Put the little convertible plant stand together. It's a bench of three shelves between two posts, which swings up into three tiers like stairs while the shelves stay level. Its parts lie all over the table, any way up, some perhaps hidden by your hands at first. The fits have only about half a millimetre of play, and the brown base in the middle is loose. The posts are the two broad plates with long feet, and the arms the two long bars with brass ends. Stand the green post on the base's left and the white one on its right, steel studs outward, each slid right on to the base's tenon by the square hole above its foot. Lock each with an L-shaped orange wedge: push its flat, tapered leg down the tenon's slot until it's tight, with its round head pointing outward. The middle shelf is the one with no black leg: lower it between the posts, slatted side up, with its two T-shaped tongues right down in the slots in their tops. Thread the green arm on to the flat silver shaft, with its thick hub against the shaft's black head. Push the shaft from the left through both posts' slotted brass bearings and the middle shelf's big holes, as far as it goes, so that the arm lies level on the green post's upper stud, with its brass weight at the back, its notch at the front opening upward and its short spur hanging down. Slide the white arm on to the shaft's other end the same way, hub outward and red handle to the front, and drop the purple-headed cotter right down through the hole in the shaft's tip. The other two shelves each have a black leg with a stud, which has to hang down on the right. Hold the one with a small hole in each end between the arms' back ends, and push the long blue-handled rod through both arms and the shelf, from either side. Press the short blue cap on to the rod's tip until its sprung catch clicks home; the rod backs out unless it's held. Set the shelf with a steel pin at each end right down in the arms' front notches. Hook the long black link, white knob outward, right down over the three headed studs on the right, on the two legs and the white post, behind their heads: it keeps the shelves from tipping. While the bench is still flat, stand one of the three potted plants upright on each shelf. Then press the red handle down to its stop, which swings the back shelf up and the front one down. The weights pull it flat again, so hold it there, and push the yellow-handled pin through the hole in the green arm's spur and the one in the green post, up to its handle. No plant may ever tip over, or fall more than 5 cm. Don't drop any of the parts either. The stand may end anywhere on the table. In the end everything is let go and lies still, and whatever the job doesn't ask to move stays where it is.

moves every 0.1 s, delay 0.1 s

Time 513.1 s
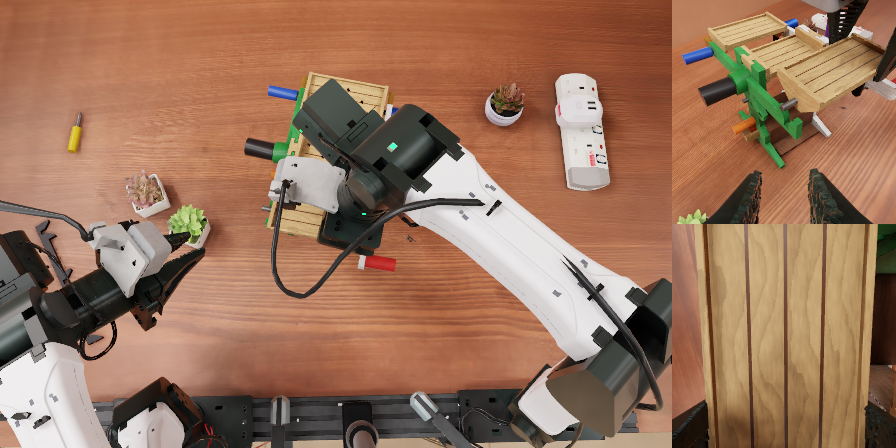C573 R497675305476597503521502598062 L454662294570541559564501423021

R500507499
R500507499
R499507499
R499507499
R500506499
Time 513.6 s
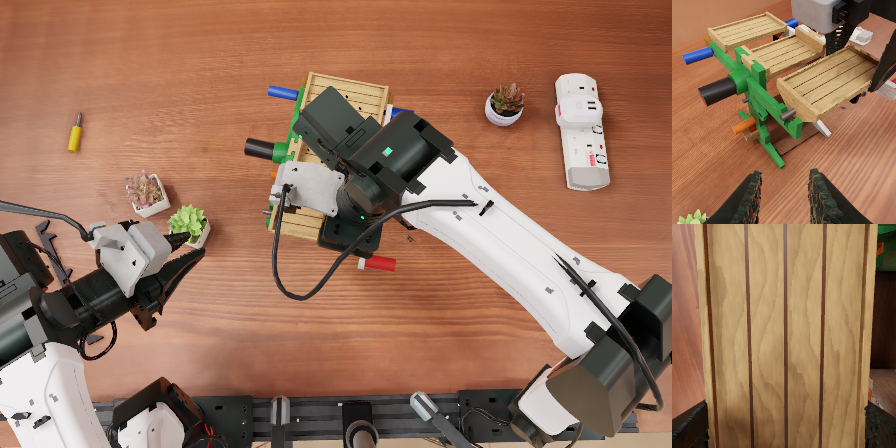C573 R497678305476597502521503598062 L454662294570541559564501423021

R500505499
R500505499
R500505499
R500505499
R501502499
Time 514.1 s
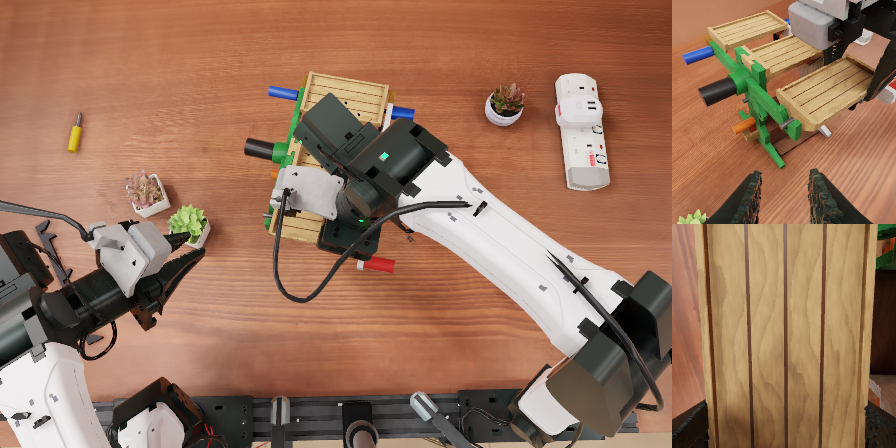C573 R496682305476597502521503598062 L454662294570541559564501423021

hold
R501499499
R501498499
R501498499
R501498499
R501498500
hold
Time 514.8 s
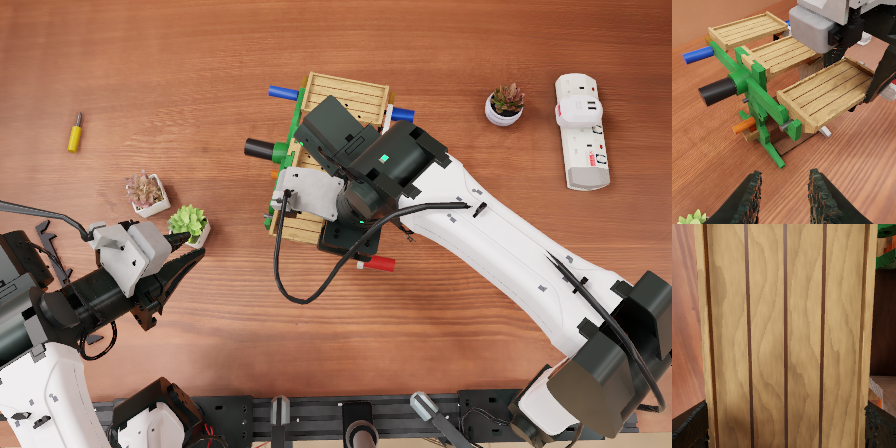C573 R496682305476597502521503598062 L454662294570541559564501423021

hold
hold
R501499500501501500519 L500500500500500500518
R501500500501501500519 L500500500500500500518
R501500500501501500516 L500500500500500500509
hold
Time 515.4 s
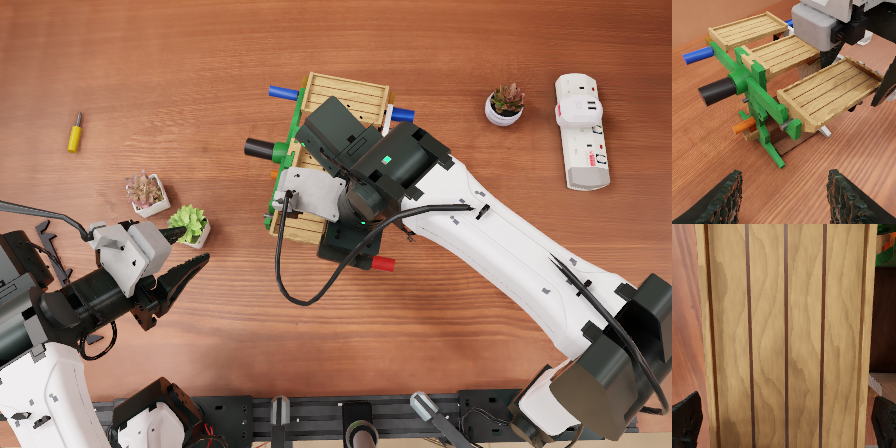C573 R497681305476597503521502598079 L454662294570541559564501423038

hold
hold
R498498502 L499498501
R496495503501500501500 L498497501501500502500
R496485503 L488497503500497504500
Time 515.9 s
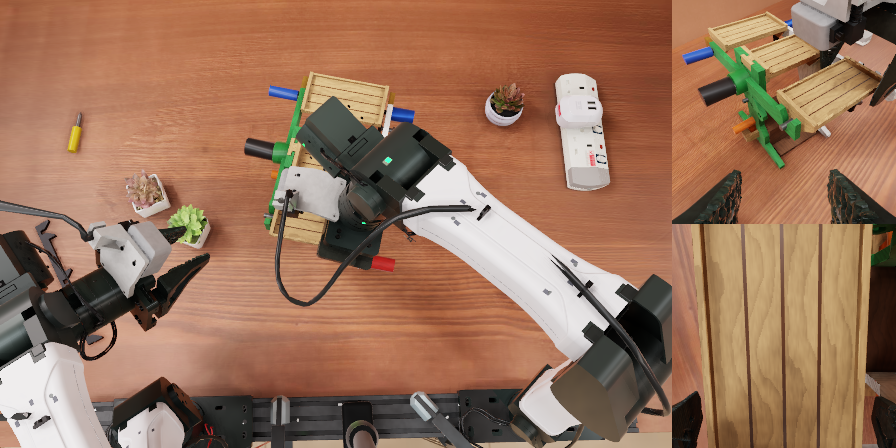C573 R497681305476597503522502598079 L454661294570541559564502423039

R496475503 L478500504498494504500
R493467502500500503500 L466505505497491506500
R489465502499500504500 L459509505496491507500
R488467499497500503500 L456510504497491509500
R487480500497500502500 L469508503499495508500
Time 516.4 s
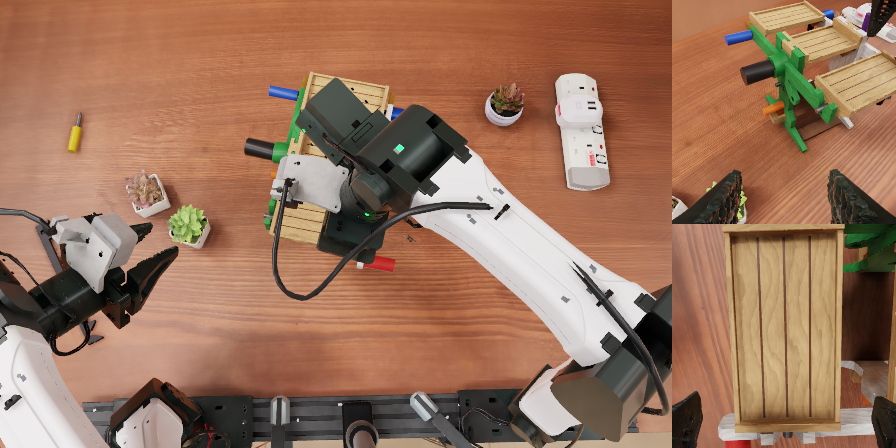C573 R497668305474597505523502597079 L439662296559547566575499434039

R491481498498501506500 L470510501498495508500
R495477494498503509500 L467512499496494507500
R499466491499504512500 L459514499495492506500
R499466492501503512500 L471512499495495505500
R506475493502503512500 L472514496496495505500
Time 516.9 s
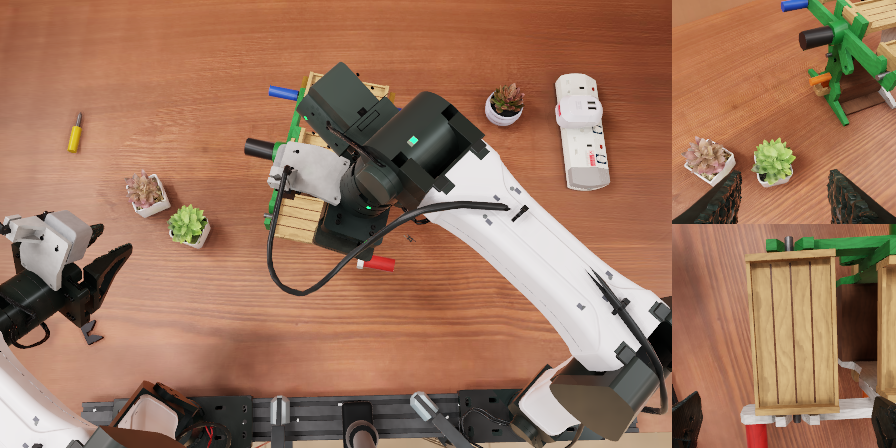C573 R497660303466594506526503596079 L425665296549553570582501443039

R513490494501503511500 L468517494495493505500
R520502492499503510500 L461521493494491504500
R514505492498501507500 L472516495495494504500
R514504492498501508500 L476520491495495503500
R516504492500501510500 L476526486495495502500
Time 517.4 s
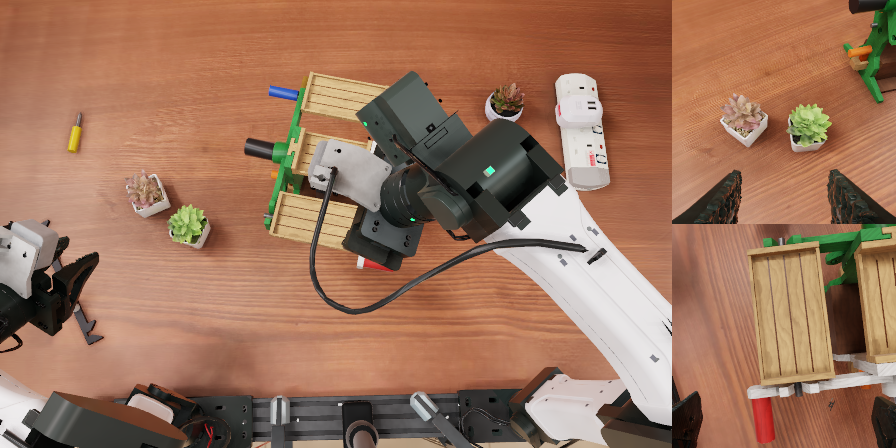C573 R503659302457590511532504595079 L415670294540557572587500451039

R522505491500501511500 L473533482494494501500
R515501492500499509500 L483529485494496500500
R516502491501499510500 L488532483494497499500
R519506491502500512500 L487535480494496498500
R527508489502501513500 L483541476493495497500
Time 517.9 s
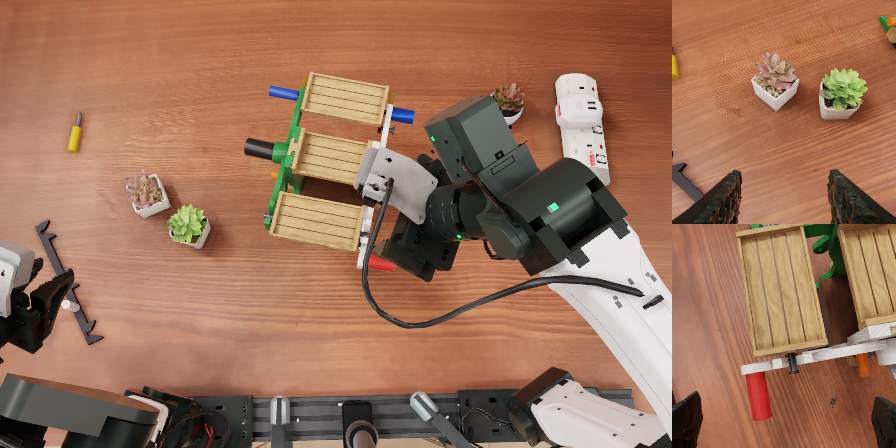C573 R514662300448583518539505592079 L403679288531561573592500461039

R516502490501498510500 L492532482494498498500
R514502491501497510500 L493532482495498498500
R516506491502497512500 L491534480495497498500
R523508490503499513500 L488541476494495497500
R512502491503496511500 L496532483495498496500
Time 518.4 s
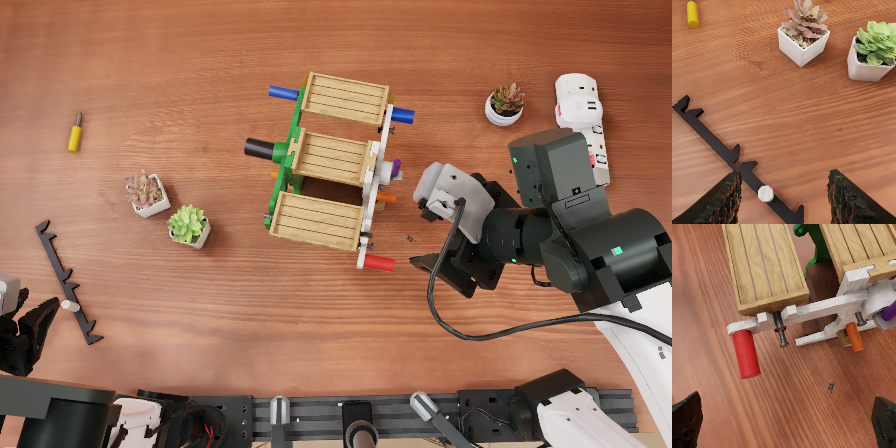C573 R526665297439575525545507589079 L394690281525565572595499469039

R508500492504495511500 L499535488495498496500
R511502492504496512500 L498541491495497497500
R515503492504498512500 L498545490494495495500
R506499493504496510500 L505533492495496493500
R507497495506497512500 L511527499496497492500
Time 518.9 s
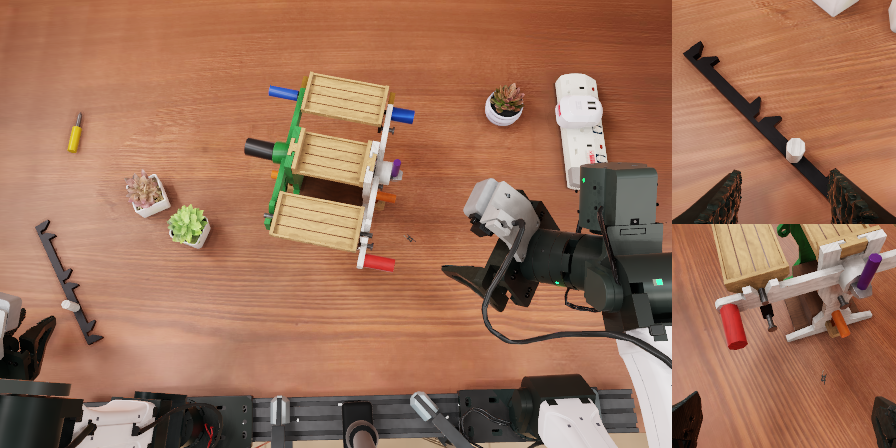C573 R534666296432567532548507587079 L389702278520568571596500473039

R511496498508499514500 L513525504497499493500
R509496498508499513500 L515523505497499493500
R504492500509497512500 L515515503498499493500
R502490503510497511500 L513508501498499494500
R502490504510498510500 L511506501499499496500
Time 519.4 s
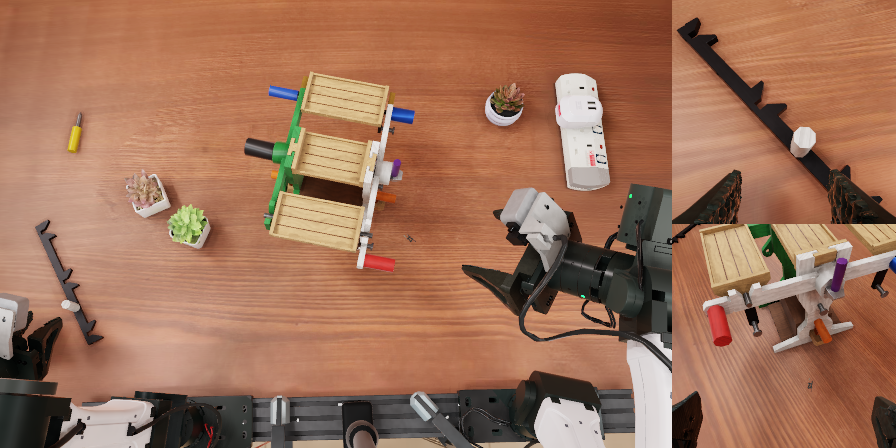C573 R540665297427555541553505585079 L389706278519568570597499475039

R501491504509499509500 L510505501499499497500
R500492503507498508500 L510505500500500497500
R500493503506499508500 L510505500500500497500
R501493504506499508500 L510505501500500497500
R501493503505499507500 L510505501500501497500
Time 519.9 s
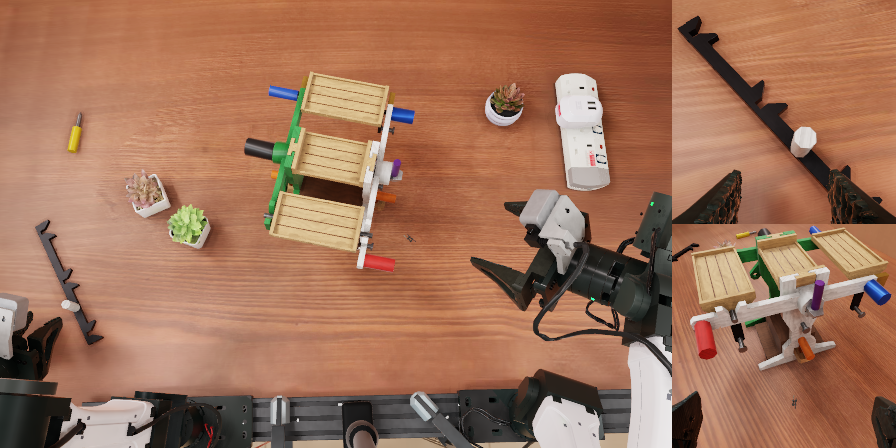C573 R542664299426546549555500583079 L389706278519568570597499476039

R498495501503498505500 L511505501500500497500
R496497500502497504500 L510505501
R496498499501497503500 L509504501
R496498499500497503500 L505501501
R496498500501497503500 L502500501
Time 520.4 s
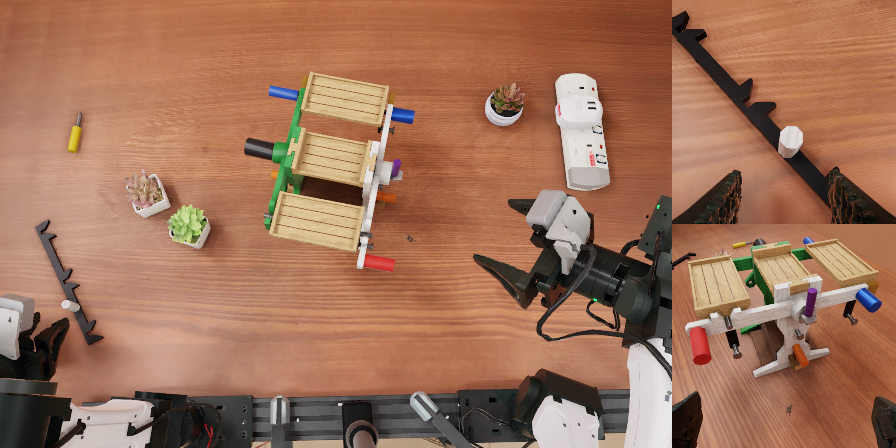C573 R543663299425544550555499583079 L391708278520568570597496476039

R497498500501497503500
R497498500500498503500
R497499500500498503500
R498499500
hold
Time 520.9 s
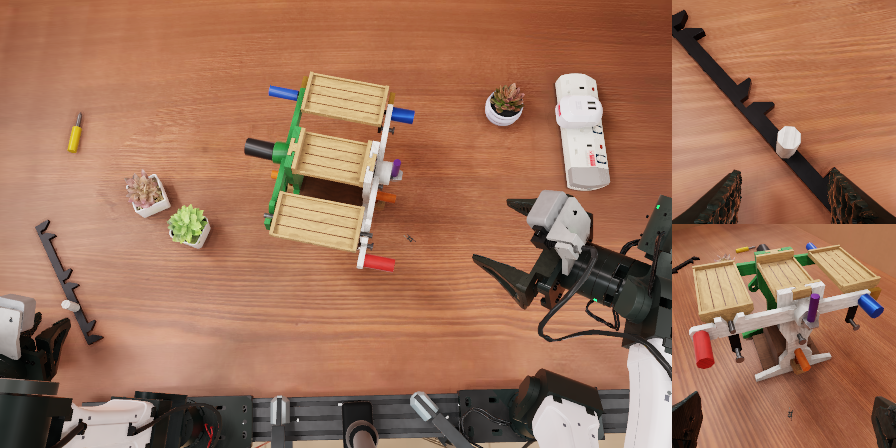C573 R542662299424541549554500584079 L391708278520568570597496476039

hold
hold
hold
hold
L501502502
L502503505
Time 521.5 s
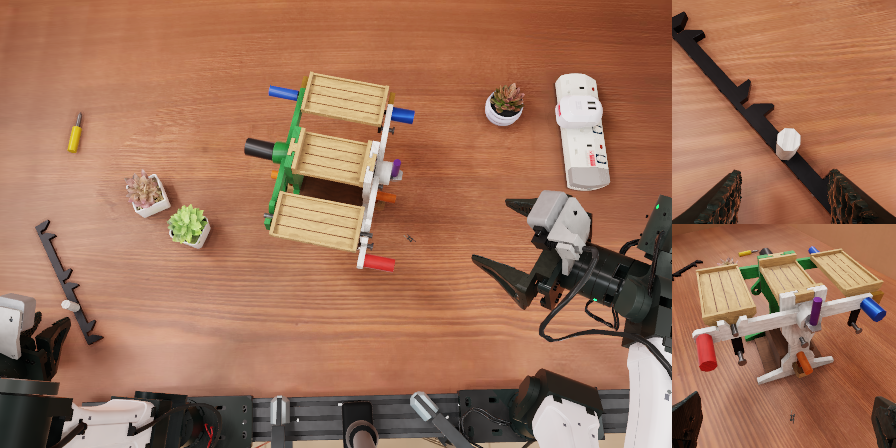C573 R542662299423541549554500584079 L391708279520568570597497476039

L503505506500501499500
L503505506
L502506506
L503506506
L504507505
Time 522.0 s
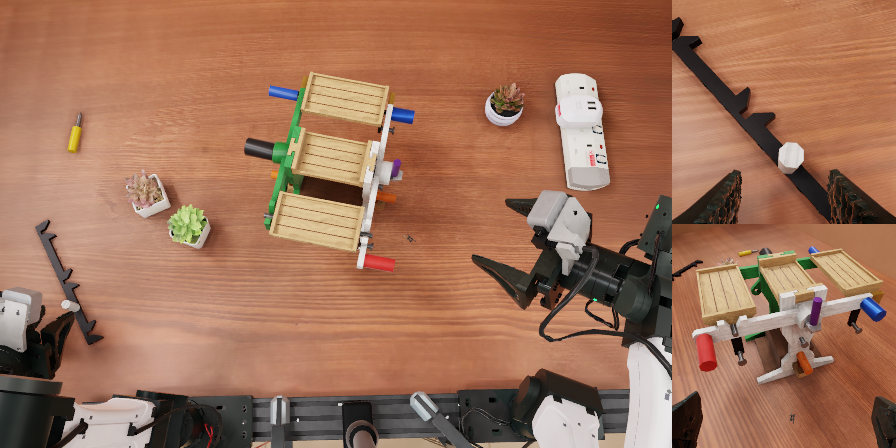C573 R542662299423541549554500584079 L392709281520568570597498474039

L504508505
L504508505
L503507505
L504508505499500497500
L504509505499500497500
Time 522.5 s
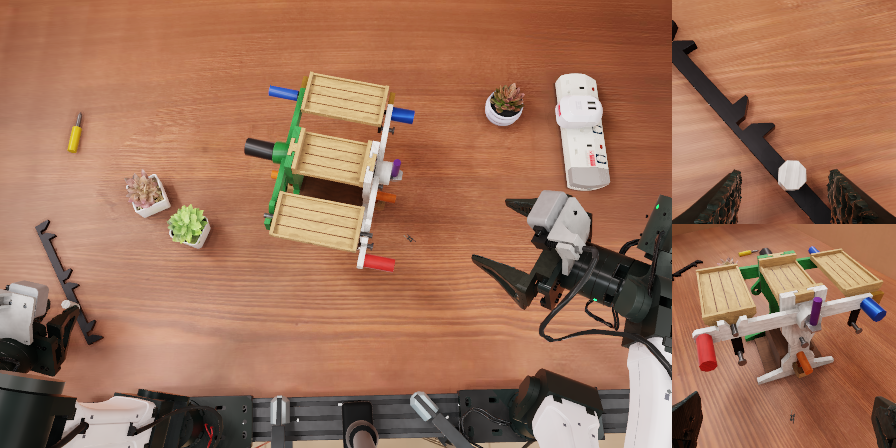C573 R542662299423541549554500584079 L392711284519568570597500474039

L505510505499499496500
L504510503499499496500
L505510504499499496500
L505510504499499496500
L505508503499499496500
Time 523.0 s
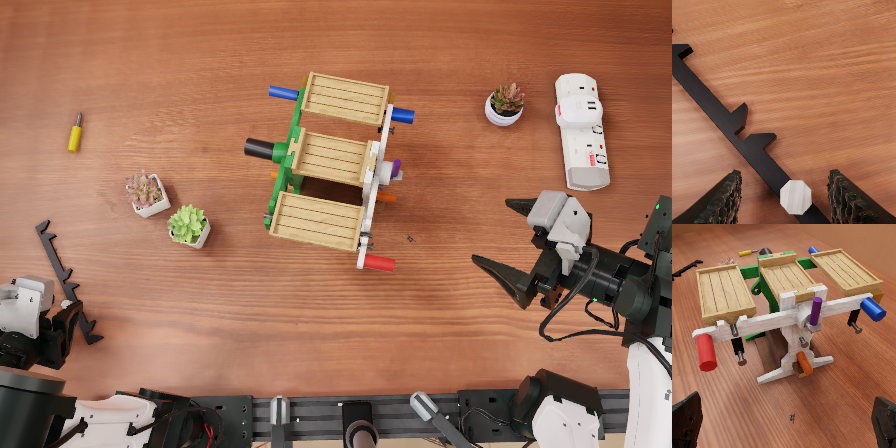C573 R542662299423541549554500584079 L393713286519568571597500474039

L504507501499499495500
L503506499499499496500
L502505499499500496500
L502505499499500497500
L501505499
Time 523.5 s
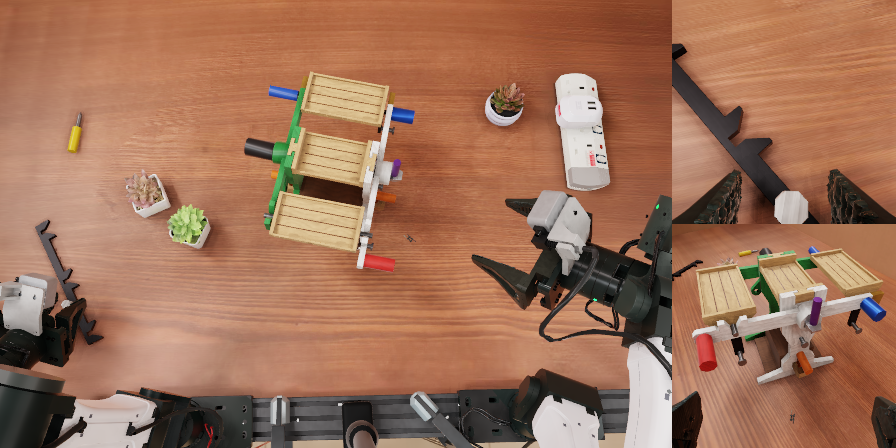C573 R542662299423541549554500584079 L393714286520568570597498475039

L500503500
hold
hold
hold
hold
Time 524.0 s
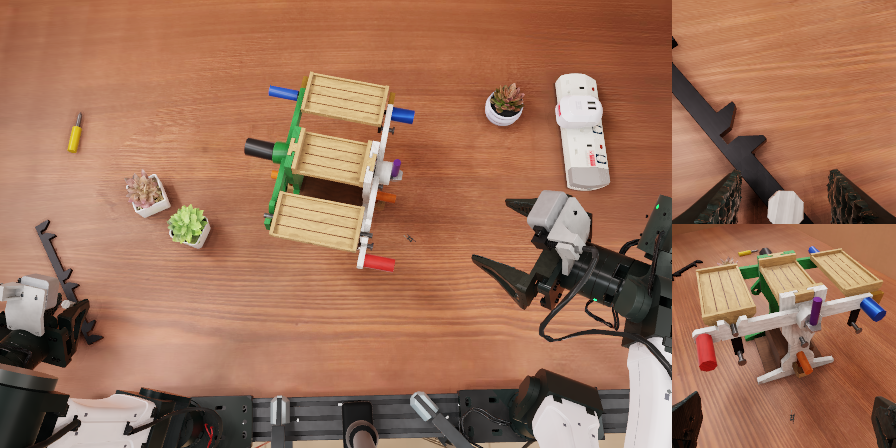C573 R542662299423541549554500584079 L394715286521568570597496475039

L498499500500500501461
L498499500500500501461
L498499500500500501486
L498501499499500501488
L498501499499500501488
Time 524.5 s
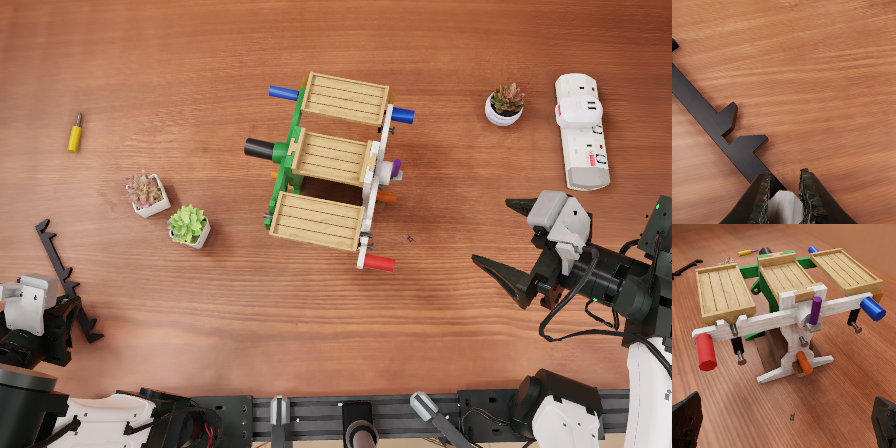C573 R542662299423541549554500584079 L394715287521567571597496475012

L498501499499500501488
L499501499
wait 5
L500491499
L500481499
L498472499
L496466502
L494473504503500503490
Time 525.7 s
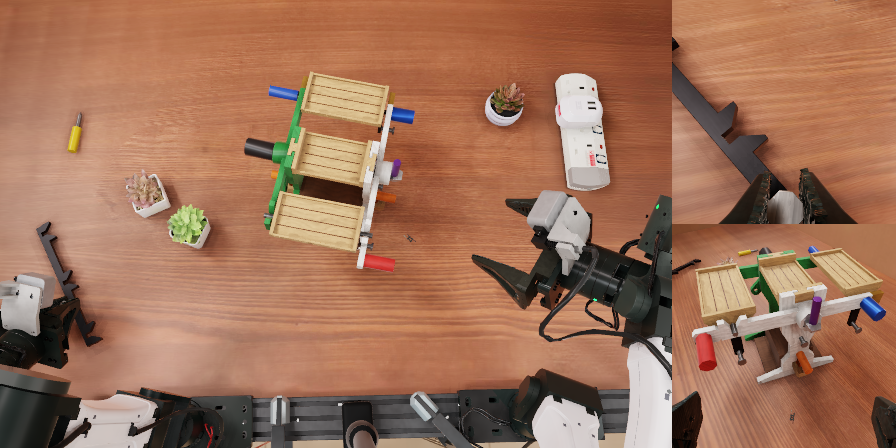C573 R542662299423541549554500584079 L394708285522570568597494475012

L495483505504500503490
L497490505504500501490
L499491505504500501490
L499491505504500501490
L499491505504500501490
L499492505504500501490
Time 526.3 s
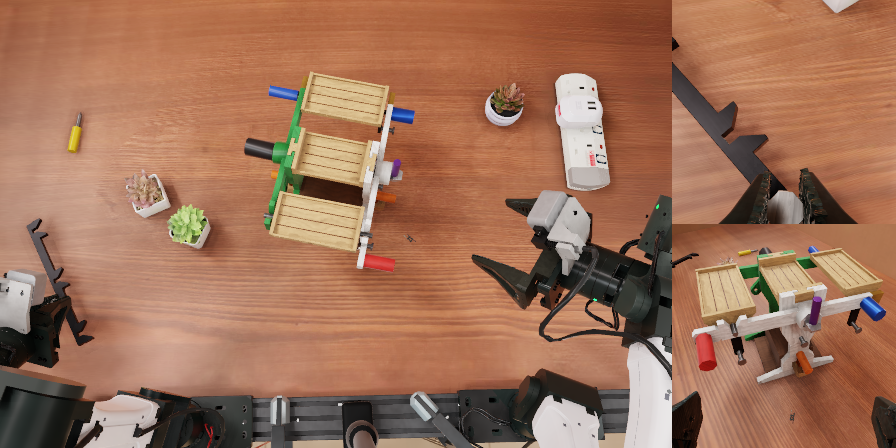C573 R542662299423541549554500584079 L394707285521571567597495475012

L499493504504500501490
L500495503504500500490
L500496502
L500498501
hold
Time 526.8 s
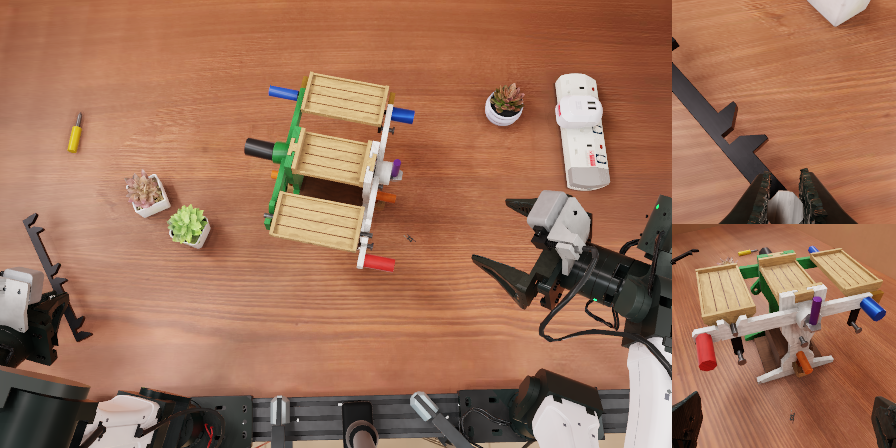C573 R542662299423541549554500584079 L394705287521568570597496475012

hold
hold
hold
R497500501498500500460 L503492501499501503490
R493499503497500501460 L507484504498502505490
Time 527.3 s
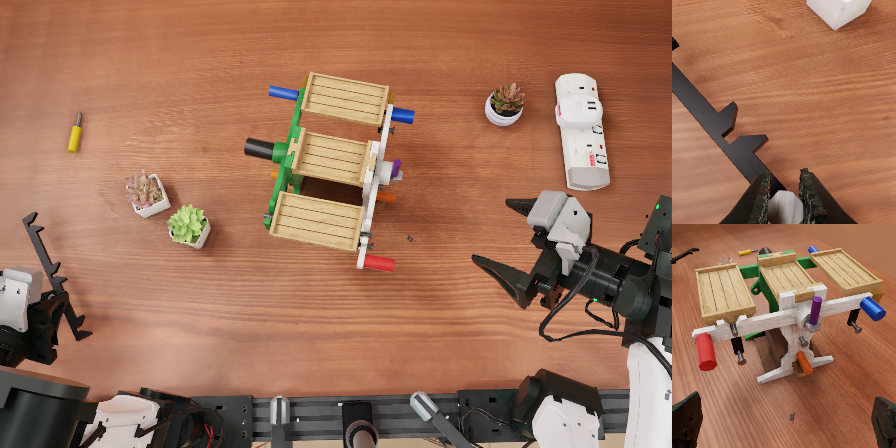C573 R542662299423541550554499584058 L394704287521568570597496475012

R488497506494500503475 L517478507498504509490
R484497508490502506492 L526479509497505511490
R486498506488503506500 L527487506496503508490
R483500508484505508500 L535497505495503508490
R480499512483505509500 L539503506493503510490
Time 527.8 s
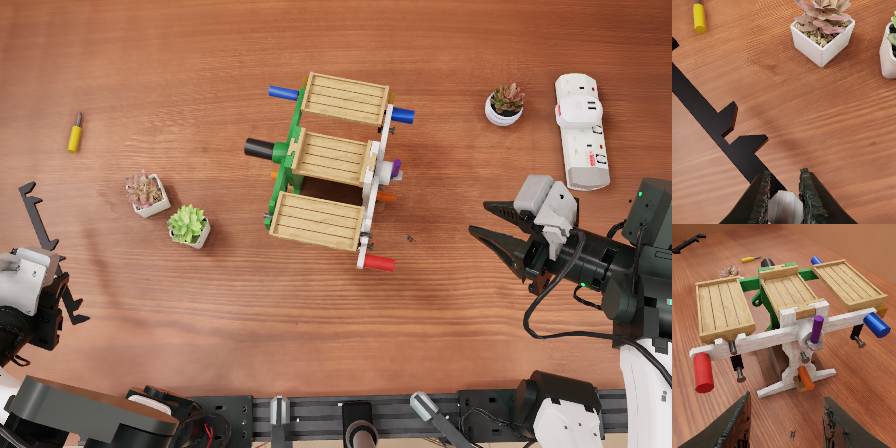C573 R536659303421540547552502585033 L401691292514569571592517466012

R485501509484505508500 L528507503493501506490
R483498512483506509500 L524506503494499508490
R478490518484506510500 L526509505493499511490
R471488521481506512500 L533505507494501515490
R468488524478507513500 L528504507495499515490
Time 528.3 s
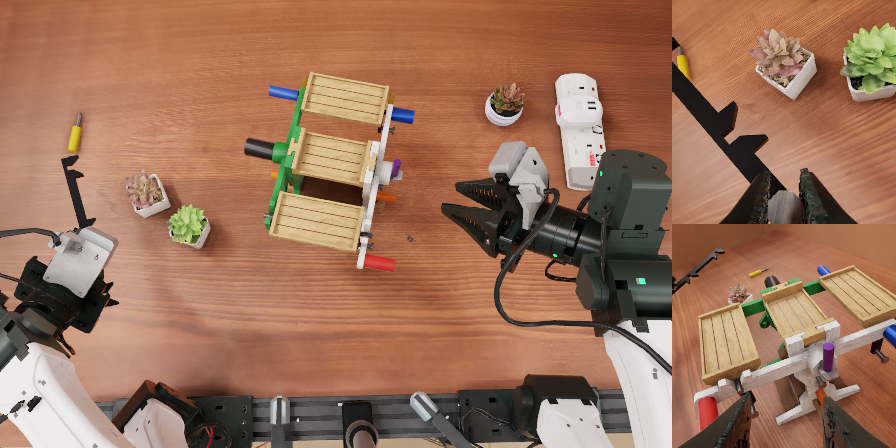C573 R527659310418539542552522582033 L417685299507569572580539455012

R467486526478508514500 L520507505494496514490
R466485527477509514500 L514509504493494514490
R475487520481508511500 L504512501493491510490
R475487521481508511500 L501506503495490511490
R471485524482507512500 L502497507498492514490
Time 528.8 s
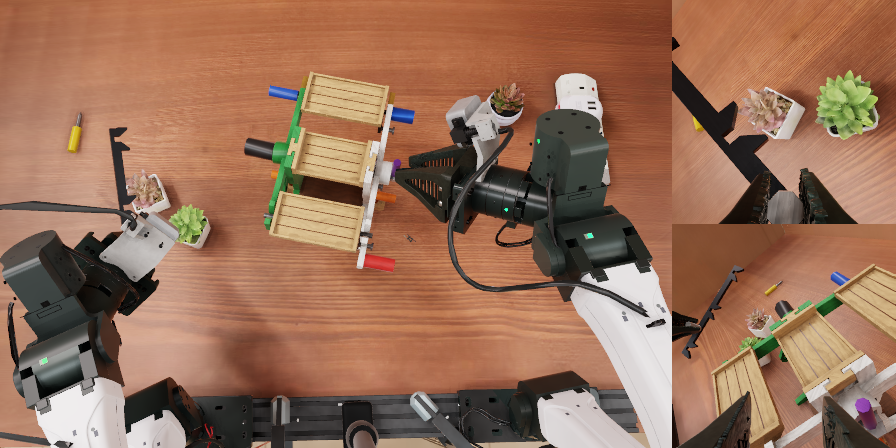C573 R515658318415536538552548571033 L429681303500569572569552450012

R474486521485506510500 L500495507499493513490
R473488521483506510500 L499491510501492515490
R470486523483506511500 L502486513502493517490
R473485521486505510500 L501486512502493514490
R472487521484505511500 L501486514503492516490
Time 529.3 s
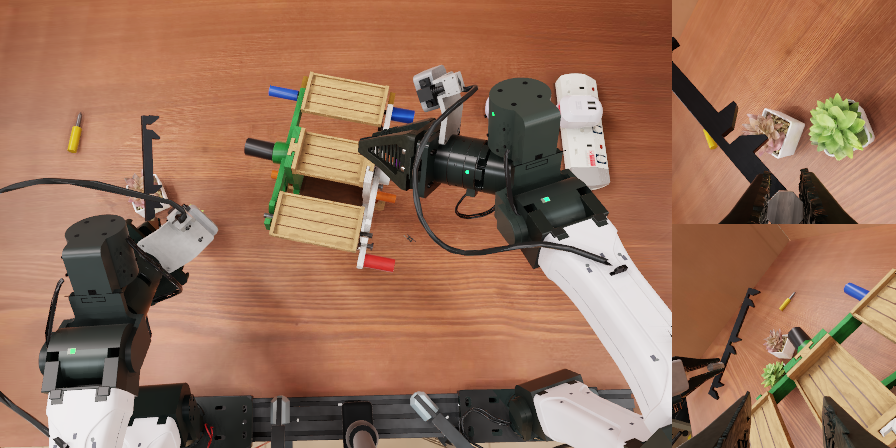C573 R503658326412533534547568556033 L438679306495569572556562445012

R469486524483506512500 L506484516504493519490
R472486521486505510500 L504485514503494517490
R471489521484505510500 L503482515504493518490
R468487523484505511500 L506479517506494520490
R470486521486505510500 L507481516506494518490
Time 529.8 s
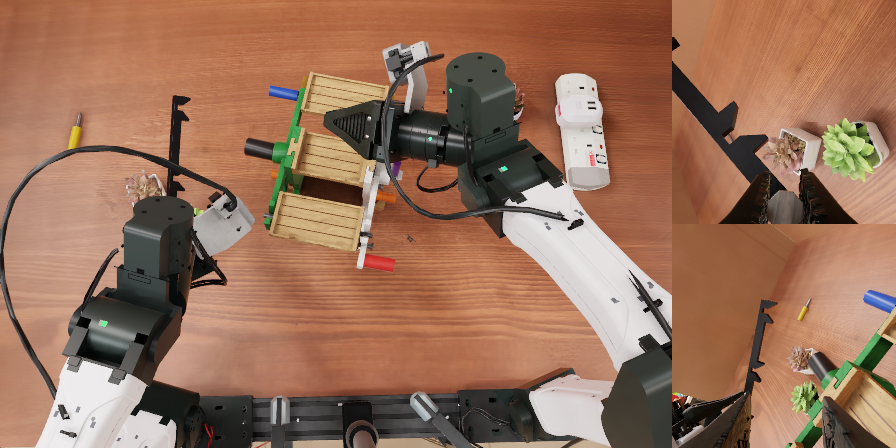C573 R490657335409528532539584538033 L448674312486566574537573442012

R468491520485505509500 L505483515506494518490
R465491522487505508500 L506483515506494518490
R462492524487504508500 L509480516506496518490
R472493517491504506500 L502483513506495514490
R479492513494504505500 L502485512506495515490
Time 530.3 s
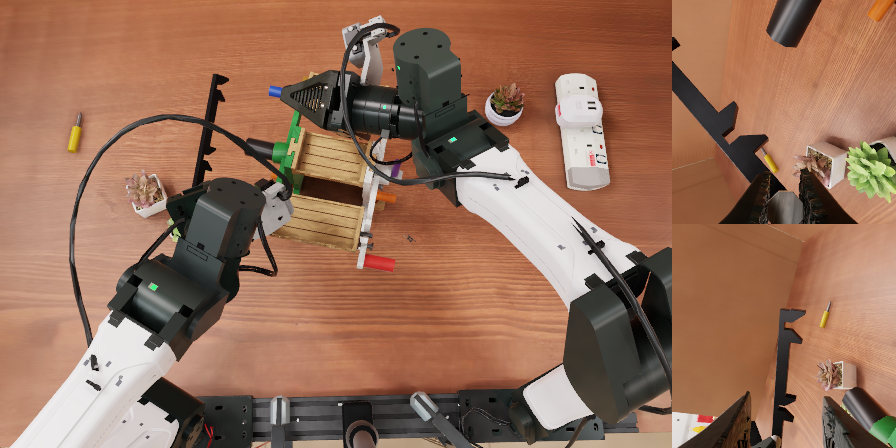C573 R479659341408526529534591523033 L455671316479562576523578442012

R483490510496503504500 L504485512506496516490
R482489510498503504500 L508485512505497516490
R484492509498502503500 L505486511505497515490
R486492508499502503500 L501487509505496513490
R492489506500502502500 L499489508505496511490
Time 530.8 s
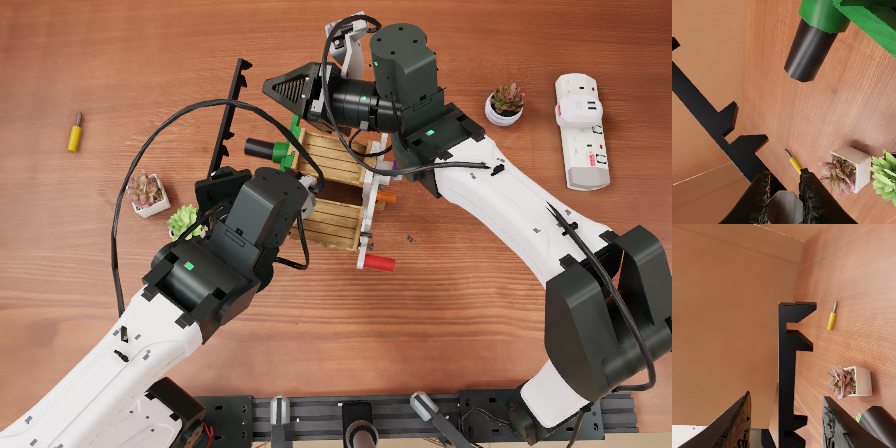C573 R474660343408526530532593518033 L461668319474558578511582443012

R496487503501502502500 L499490507505496510490
R498485501502501502500 L500490506504496510490
R500484500503501502500 L501490506504496510490
R501483500503501502500 L500491506505496509490
R501483500503501502500 L497492505505496507490
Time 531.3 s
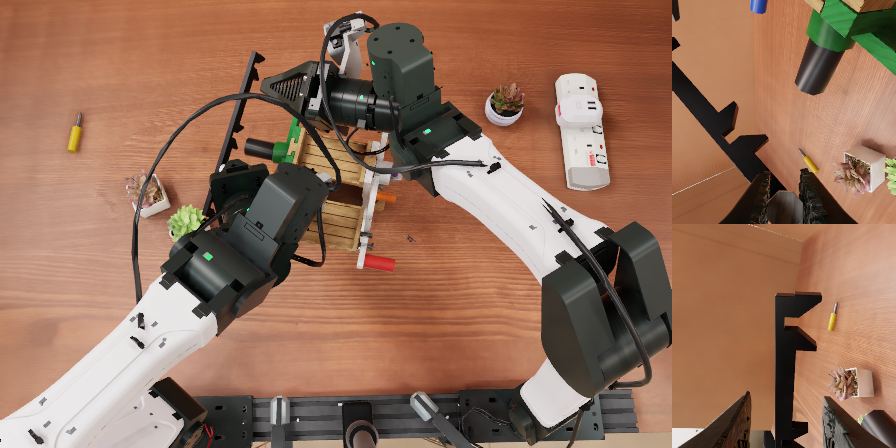C573 R474660344408525530531593517033 L464666321472555578504582443012

R501483500503502502500 L496491504505496504490
R501484501503502502500 L495491504505496503490
R501483500503502502500 L495492504505495503490
R501483500503501502500 L495492503505495503490
R501483500503501502500 L495492504505495503490
R501483500503501502500 L495492504505495503490
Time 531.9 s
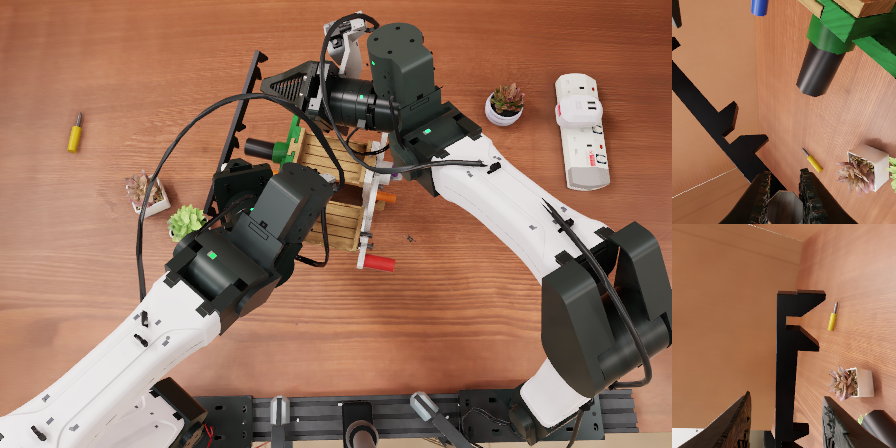C573 R474659344408525530531593517033 L464666321471555579503583444012

R501485500503501502500 L496494503504496503490
R500489501 L496496502503497502490
R499493501 L497498501502497501490
R499497501
R499497501
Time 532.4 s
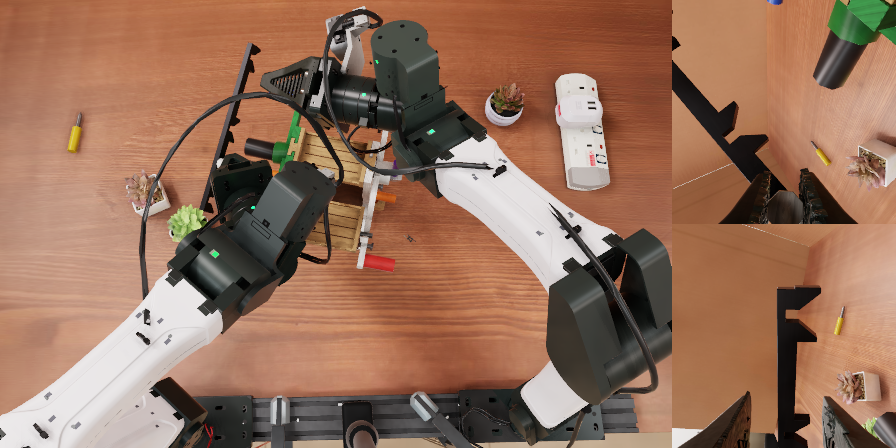C573 R475656343408523531530594519033 L463664322467551580503585447012

R499498500
hold
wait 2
R497501501
R494501502
R492502503
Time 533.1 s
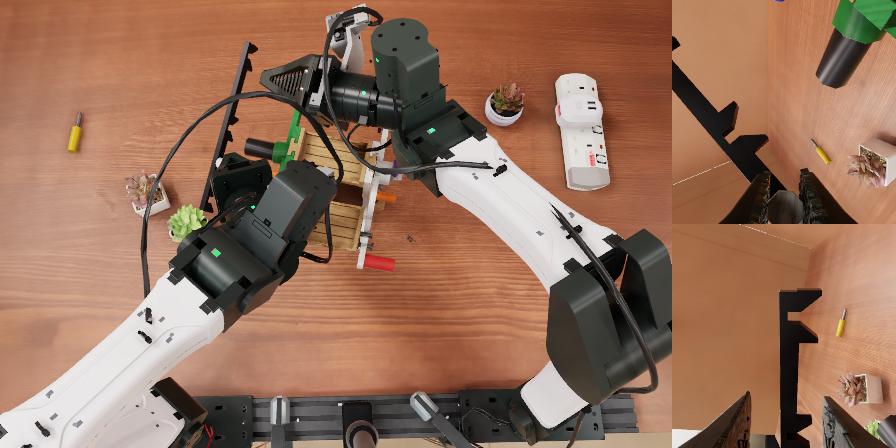C573 R474654344408522532529593520033 L463664322467551580503585447012

R490506504
R489511504
R488516506497500499500
R489521506496500498500
R489524506495500498500
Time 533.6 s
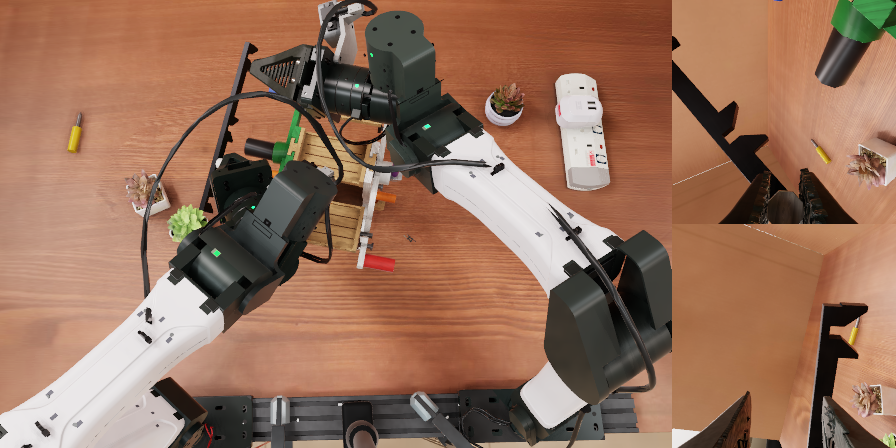C573 R472651345407519532527593523033 L463664322467551579503585447012

R489523506496500498500
R488522506496500498500
R488522506496500498500
R488522507496500497500
R488523507496500497500
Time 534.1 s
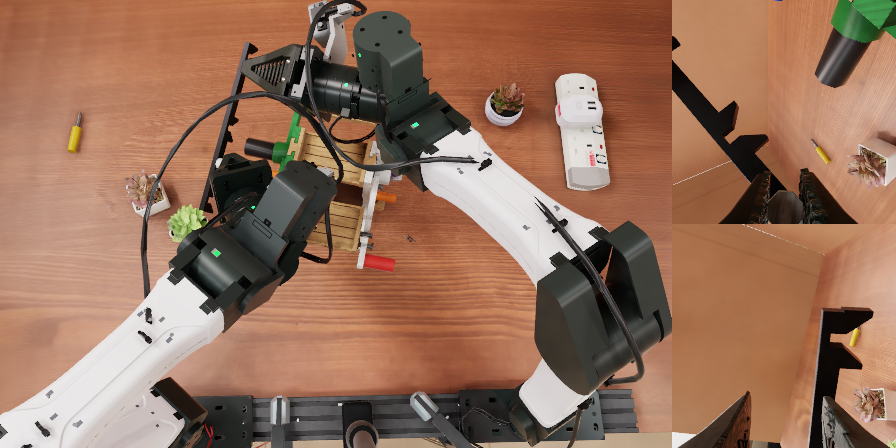C573 R469652346407519533527594523033 L463664322467551579503585447012

R488523506496500497500
R488525506495500497500
R487525506495500497500
R487525506496500497500
R490525505496500497500
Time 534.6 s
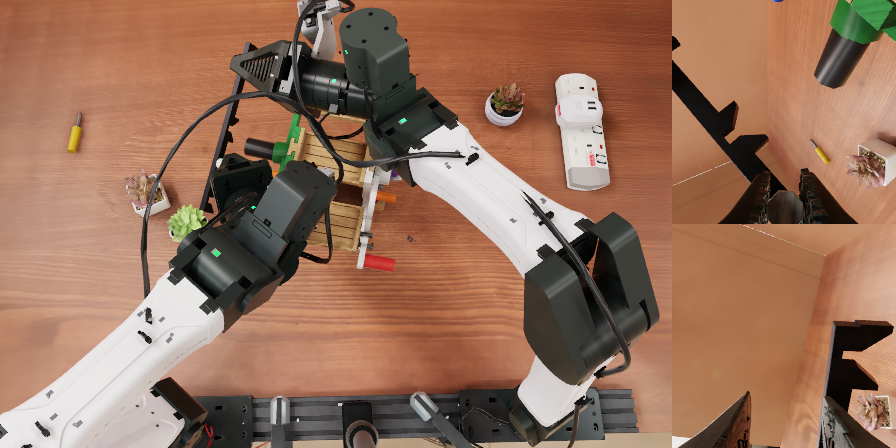C573 R465652347407519533527593523033 L463664322467551579503585447012

R493524504496500497500
R494524504496500497500
R494524504496500497500
R494524504496500497500
R500500500500500500500
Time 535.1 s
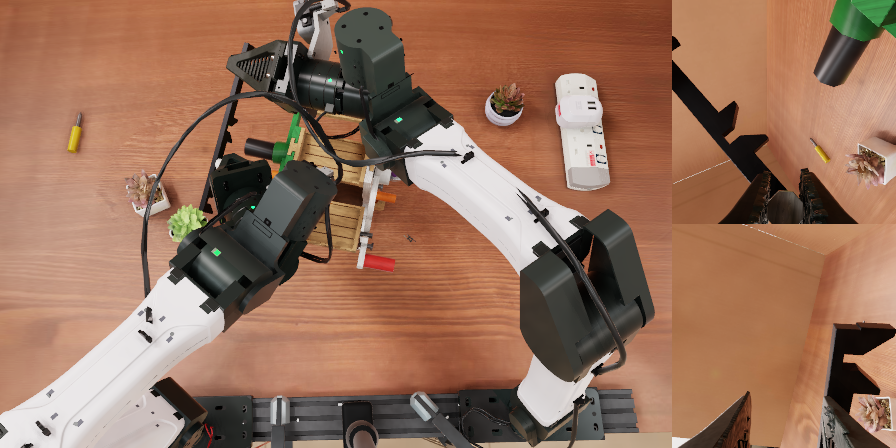C573 R464653348407519532527594523033 L462665322466551579503584447012

R500500500 L503498500
L503498500
L503498500
R506505498498500499500 L503498500
R516514495495500499500 L503498500
R521519494494500498500 L503498500
R519518493494499498500 L502498500
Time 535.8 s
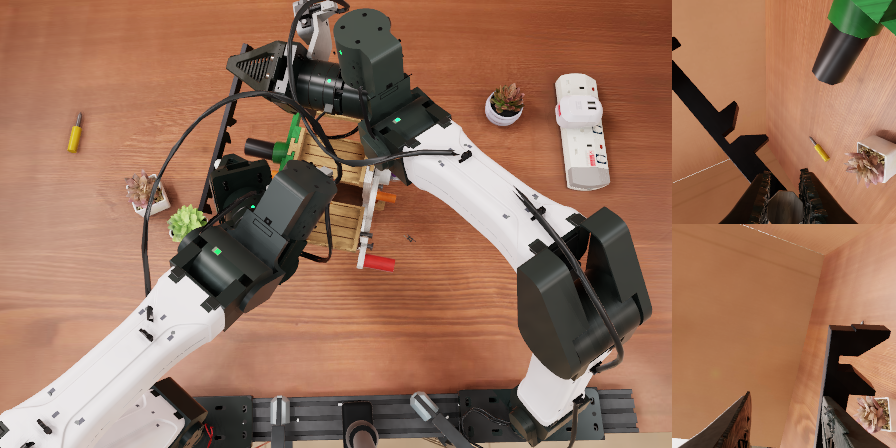C573 R466655347408520533528594521033 L463665322466551579503584447012

R513512493496499499500
R510505493497498500500 L498498500
R509503493 L495499500
R509501494 L494500500
R509501494 L495500500
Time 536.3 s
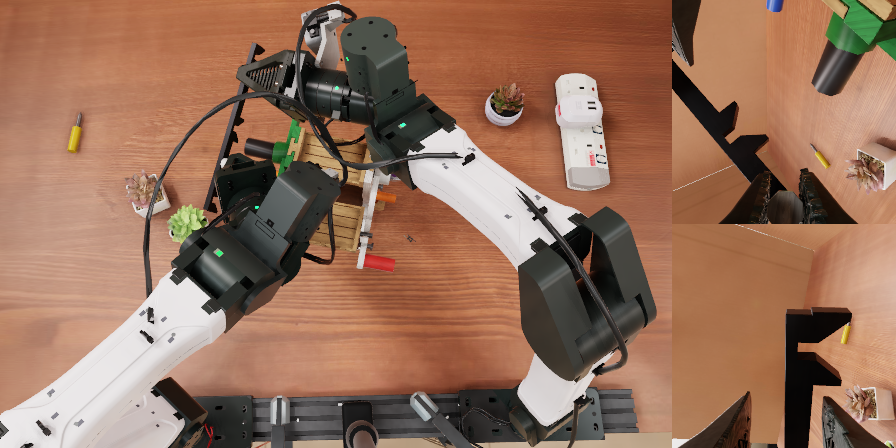C573 R467658347408522532529594518033 L464664322469551580503585447012

R508499496 L495500500
R505496497 L496501500
R503495497 L497501500
R501499498 L497501500
L497501499
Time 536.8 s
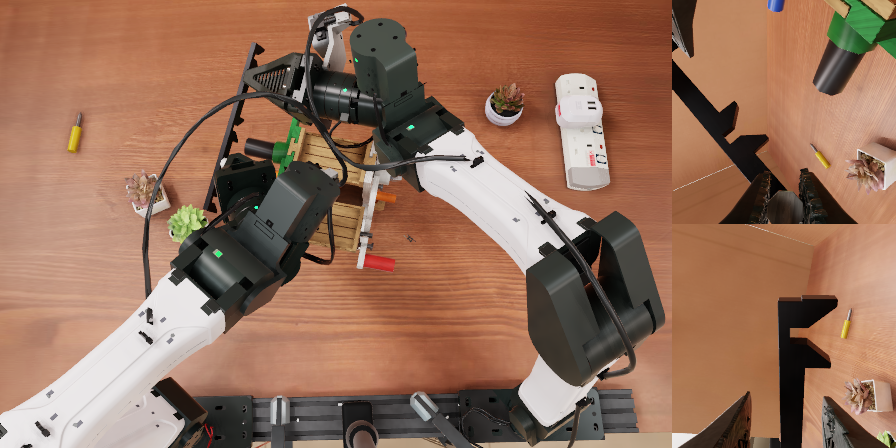C573 R469657345407521531528594518033 L464664322469551580503585447012

R500502501 L497501499
R500502501 L498501500
L498501499
L498502499
L499501500
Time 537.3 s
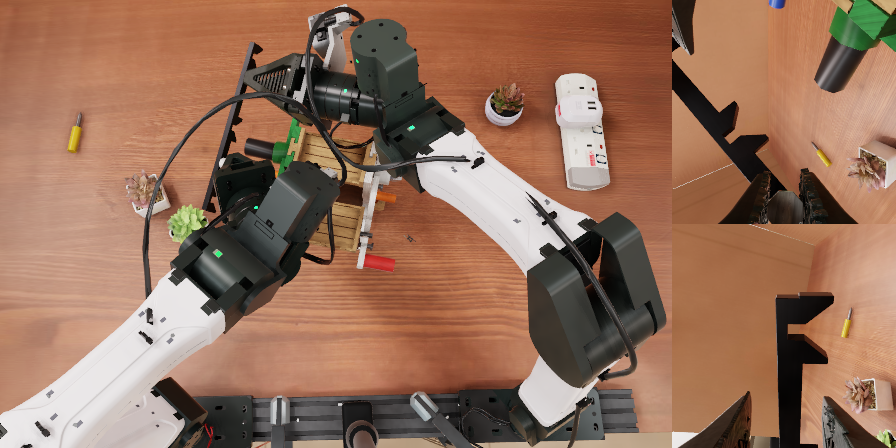C573 R469657345407522530528594518033 L464664322468551580503585447012

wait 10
R497501502500501499500
R495501503
R492501505501502498500
R492499505
R490498507
R487498507
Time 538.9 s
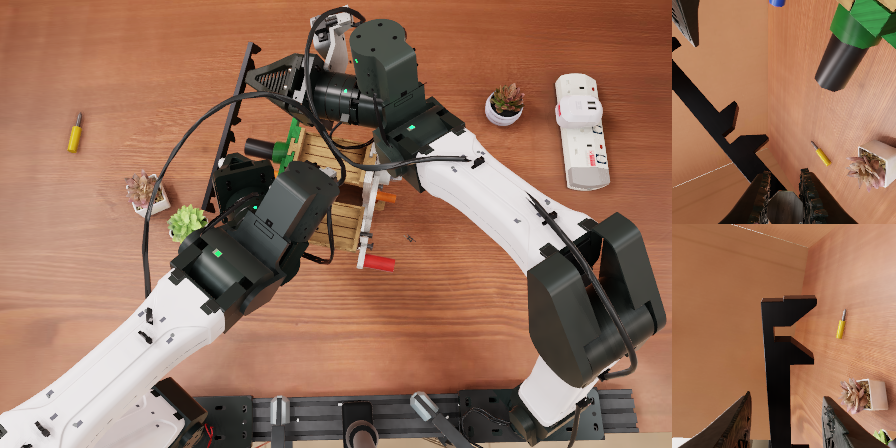C573 R470658346408523532530594516033 L464664322468551580503585447012

R485500506
R483502505
R482502504
R484501503
R487501501
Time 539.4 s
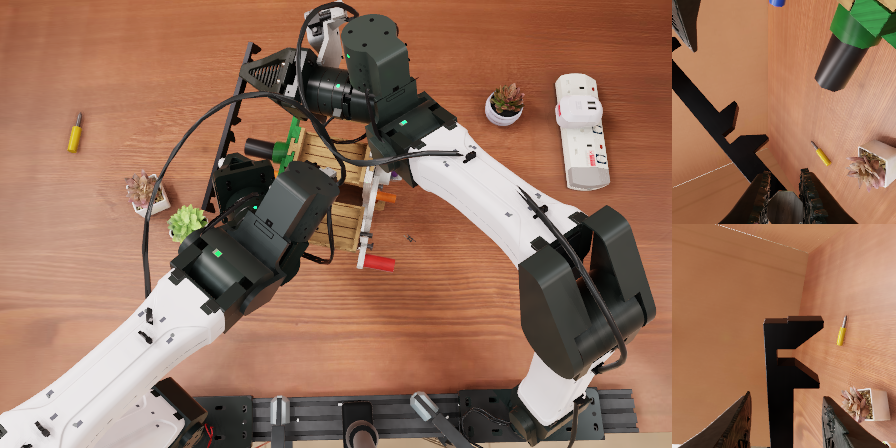C573 R467658348409523533530594517033 L464664322468551580503585447012

R489500501
R490499501
R489499501
R489500501
R492500500
R496501500
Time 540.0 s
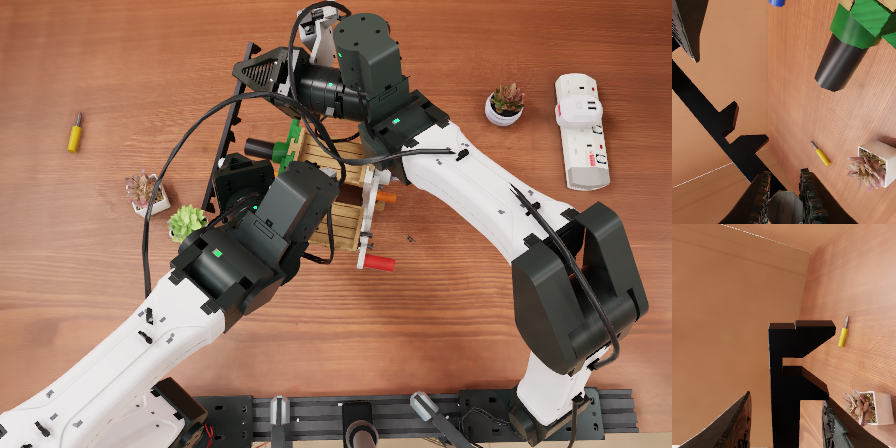C573 R465659348408523533530594517033 L464664322468551580503585447012

hold
hold
hold
hold
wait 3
R500500499500500500468
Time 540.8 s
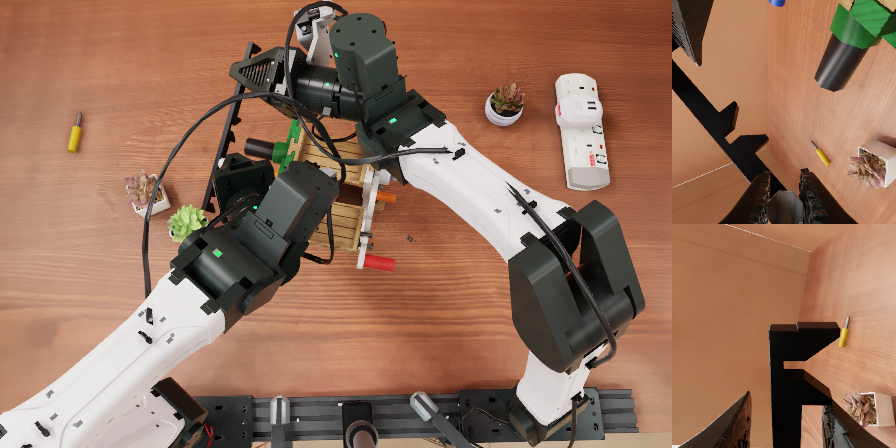C573 R465658348408523533530594518033 L464664322468551580503585447012

R500500499500500500468
R500500500500500500490
R500500500500500500490
R500500500500500500490
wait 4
L500501500500501500515
L500501500500501500515
L500501500500501501512
